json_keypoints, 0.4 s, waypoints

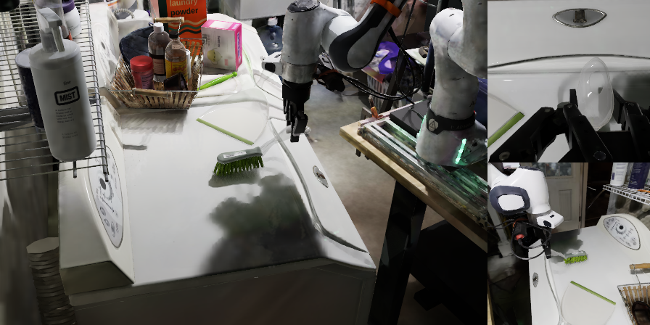R 428 -121 97, 2 -1 -100, 30 95 0, 39. Camera 1131 873 920, -39 -69 -60, -87 49 0
{"arm": {"points": [425.5, -119.6, 216.8, 418.9, -149.2, 97.0, 436.5, -92.5, 96.7]}}

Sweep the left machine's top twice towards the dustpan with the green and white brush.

{"arm": {"points": [441.3, -118.0, 260.8, 441.2, -128.0, 140.8, 447.1, -108.9, 140.9]}}
